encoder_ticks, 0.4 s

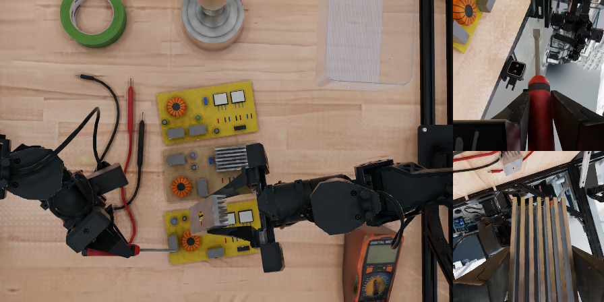R joints 10 95 36 46 -1 -161, -82 -13 170, -19 96 -22, -94 -11 34, 44. L joints -4 83 23 38 41 -85, -140 126 143, -71 -65 -29, -11 -30 95, 17. Camera -4 -11 704, 3 -4 -100, 1 -100 4
2165,3125,2458,2574,2040,213,44,2001,2989,2307,2482,2518,1077,17

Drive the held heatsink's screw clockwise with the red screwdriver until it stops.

2167,3120,2465,2550,2042,215,0,2123,2912,2337,2405,2636,963,0
